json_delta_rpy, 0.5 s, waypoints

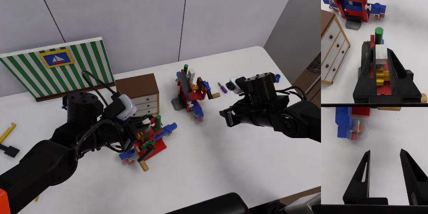R 330 -266 93, 60 12 -79, 16 -99 -3, 38. L 315 0 169, 27 -83 -49, -95 -31 0, 14. Camera 58 25 663, 51 -13 -85, -26 -97 0

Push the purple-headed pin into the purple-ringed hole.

{"right": {"position": {"x": 98.6, "y": -82.1, "z": -58.0}, "rotation": {"roll": -1.2, "pitch": -1.5, "yaw": 1.9}}, "left": {"position": {"x": -0.1, "y": -0.2, "z": 0.0}, "grip": 0.00}}
